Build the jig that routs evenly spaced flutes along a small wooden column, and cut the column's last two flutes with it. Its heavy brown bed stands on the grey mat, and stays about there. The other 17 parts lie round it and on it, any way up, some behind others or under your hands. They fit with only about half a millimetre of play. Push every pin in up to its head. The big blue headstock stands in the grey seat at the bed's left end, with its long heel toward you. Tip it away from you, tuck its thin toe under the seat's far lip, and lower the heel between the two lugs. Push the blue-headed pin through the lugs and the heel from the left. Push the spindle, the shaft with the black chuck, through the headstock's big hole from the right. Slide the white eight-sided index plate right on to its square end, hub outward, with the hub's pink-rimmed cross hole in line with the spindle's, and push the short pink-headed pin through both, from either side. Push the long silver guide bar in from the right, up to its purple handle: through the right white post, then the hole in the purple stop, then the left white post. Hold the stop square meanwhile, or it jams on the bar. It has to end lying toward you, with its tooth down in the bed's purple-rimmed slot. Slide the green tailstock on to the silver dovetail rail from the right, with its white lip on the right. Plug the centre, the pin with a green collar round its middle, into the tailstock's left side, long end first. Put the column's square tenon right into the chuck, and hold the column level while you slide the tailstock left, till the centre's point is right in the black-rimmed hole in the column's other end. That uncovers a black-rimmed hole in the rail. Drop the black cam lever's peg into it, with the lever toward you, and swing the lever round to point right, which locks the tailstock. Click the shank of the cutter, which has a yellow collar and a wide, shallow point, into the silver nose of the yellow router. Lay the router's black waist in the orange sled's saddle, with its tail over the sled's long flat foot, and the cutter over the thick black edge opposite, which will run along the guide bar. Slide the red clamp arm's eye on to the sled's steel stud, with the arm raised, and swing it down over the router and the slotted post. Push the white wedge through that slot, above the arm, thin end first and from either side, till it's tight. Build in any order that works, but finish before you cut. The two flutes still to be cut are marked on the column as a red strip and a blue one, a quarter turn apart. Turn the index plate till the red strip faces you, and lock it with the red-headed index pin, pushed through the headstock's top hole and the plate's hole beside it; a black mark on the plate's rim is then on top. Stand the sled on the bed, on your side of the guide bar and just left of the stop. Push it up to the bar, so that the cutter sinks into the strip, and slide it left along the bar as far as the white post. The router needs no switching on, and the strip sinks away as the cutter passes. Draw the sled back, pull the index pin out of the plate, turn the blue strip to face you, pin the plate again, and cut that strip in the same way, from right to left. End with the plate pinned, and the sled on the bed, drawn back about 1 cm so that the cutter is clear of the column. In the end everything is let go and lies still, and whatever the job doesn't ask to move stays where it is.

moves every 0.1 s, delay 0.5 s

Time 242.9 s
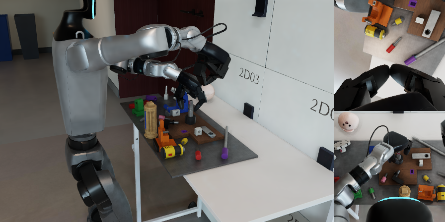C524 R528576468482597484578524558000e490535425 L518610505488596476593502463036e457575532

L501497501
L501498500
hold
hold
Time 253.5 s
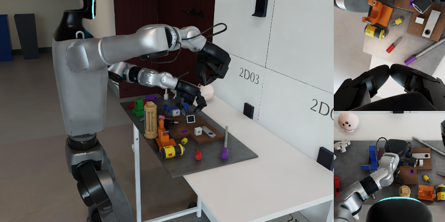C524 R528576468482597484578524558000e490535425 L519616501502593465600496496015e455582526

L501501498496499500490
L501499498
L501498497
L502497498
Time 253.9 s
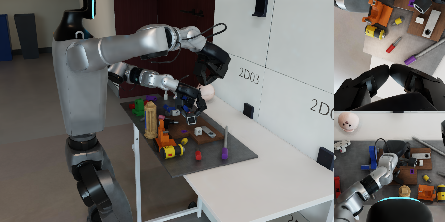C524 R528576468482597484578524558000e490535425 L520618501500591458600501501015e455582525

L502497498
L501498498
L501498498
hold
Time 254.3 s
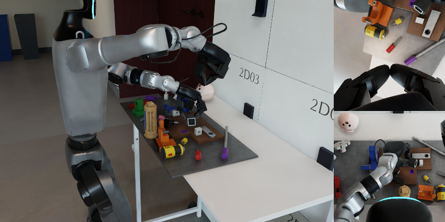C524 R528576468482597484578524558000e490535425 L519619501499589455600502502015e455582524

hold
hold
hold
hold
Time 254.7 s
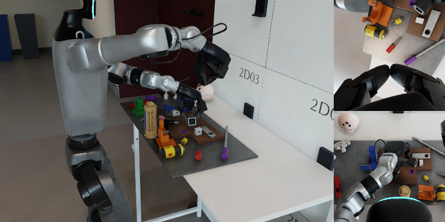C524 R528576468482597484578524558000e490535425 L520619501500589455600501502015e455583524

L500503501501501504490
L500506501501501507490
L500509501501502510490
L499511501501502511490
L499510501501502507490
L498510502501501504490
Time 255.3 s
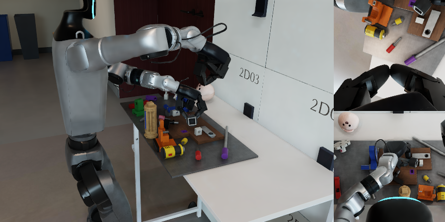C524 R528576468482597484578524558000e490535425 L520619500500589454600501502015e456582524

L499506501
L499504501
L499502501
hold
